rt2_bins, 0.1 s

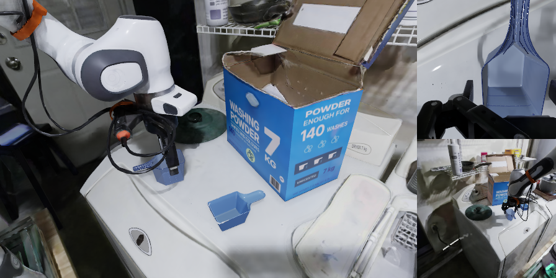R 418 -20 49, -1 0 -100, 40 92 0, 88. Camera 197 -455 441, 52 64 -57, 73 -68 -9

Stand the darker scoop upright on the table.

0 128 128 128 128 128 128 0
